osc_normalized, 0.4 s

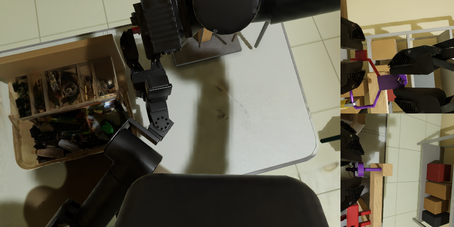R 514 -24 265, 60 -4 -80, 3 -100 7, 26. L 513 28 198, 100 3 5, 4 -99 -10, 20. Camera 156 24 780, 23 -5 -97, -23 -97 0

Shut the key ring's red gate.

[0.000, 0.000, 0.000, 0.000, 0.000, 0.000, 0.99, 0.002, -0.027, -0.029, -0.192, 0.004, -0.014, 1.00]
